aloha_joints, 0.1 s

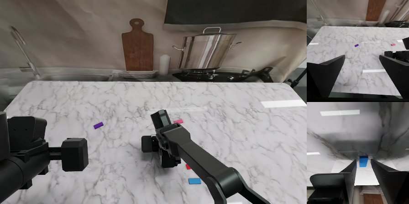R joints 22 126 92 -31 8 -163, 485 -55 14, 43 3 -90, -5 100 1, 35. L joints -1 70 74 -45 -1 -1, 352 222 273, 75 1 -66, 2 -100 1, 85. Camera 165 -6 621, 68 -1 -73, -1 -100 0
[-0.009, 1.228, 1.290, -0.783, -0.014, -0.021, 0.99, 0.379, 2.205, 1.603, -0.541, 0.139, -2.842, 0.40]

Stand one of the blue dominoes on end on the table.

[-0.009, 1.228, 1.290, -0.783, -0.014, -0.021, 0.99, 0.379, 2.204, 1.595, -0.535, 0.140, -2.842, 0.33]
